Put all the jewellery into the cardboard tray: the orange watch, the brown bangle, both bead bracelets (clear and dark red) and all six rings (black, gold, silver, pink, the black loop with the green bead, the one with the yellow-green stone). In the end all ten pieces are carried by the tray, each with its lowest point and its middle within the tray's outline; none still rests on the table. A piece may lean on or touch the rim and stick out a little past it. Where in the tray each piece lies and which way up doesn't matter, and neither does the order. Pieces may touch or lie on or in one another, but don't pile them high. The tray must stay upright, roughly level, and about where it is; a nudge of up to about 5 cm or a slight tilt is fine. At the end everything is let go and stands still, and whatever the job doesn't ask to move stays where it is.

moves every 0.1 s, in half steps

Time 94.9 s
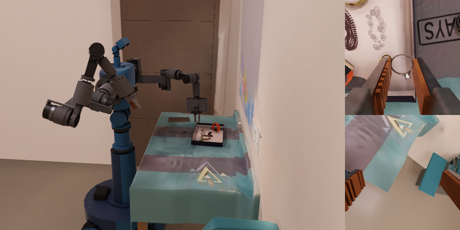C519 R464606581556582494540467414068 L547684732506600495404507527018

L571614581502498498500
L541580562504500500500
L515534527
L502506504
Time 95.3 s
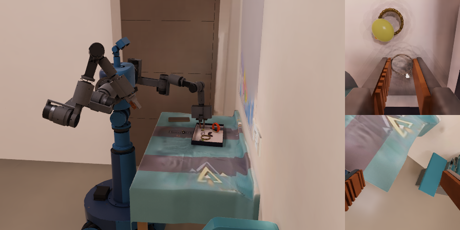C519 R464606581556582494540467414068 L554698742506600496404507526018

hold
hold
hold
L500500500500500500516
L500500500500500500516
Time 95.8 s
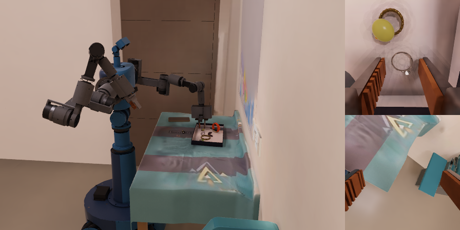C519 R464606581556582494540467414068 L554698742506600496404507526031

L500500500500500500505
hold
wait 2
L496476496
L491452493
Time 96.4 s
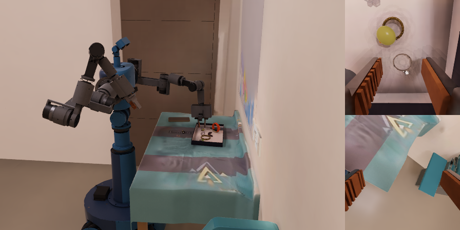C519 R464606581556582494540467414068 L554694741507600496404507527034

L465442475
L442440460502500502500
L431436455502500504500
L429436451502500504500
